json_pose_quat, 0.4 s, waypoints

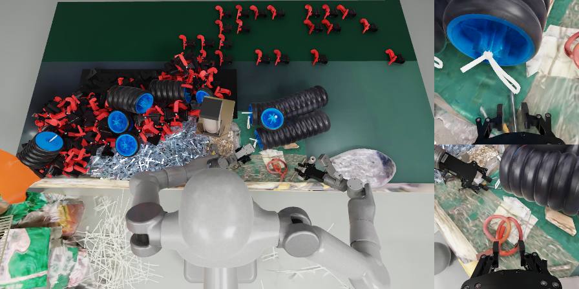R 273 -387 132, 47 68 -56, 75 -64 -15, 27. L 378 -145 23, 45 -61 -65, -84 -54 -8, 27. Camera 31 0 1281, 30 2 -95, 1 -100 -1
{"right": {"position": [0.273, -0.387, 0.132], "rotation": [0.253, -0.816, -0.338, -0.395], "gripper": 0.027}, "left": {"position": [0.378, -0.145, 0.023], "rotation": [0.170, 0.787, -0.450, 0.385], "gripper": 0.027}}

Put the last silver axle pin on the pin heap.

{"right": {"position": [0.274, -0.387, 0.132], "gripper": 0.028}, "left": {"position": [0.381, -0.151, 0.015], "rotation": [0.171, 0.787, -0.451, 0.384], "gripper": 0.011}}
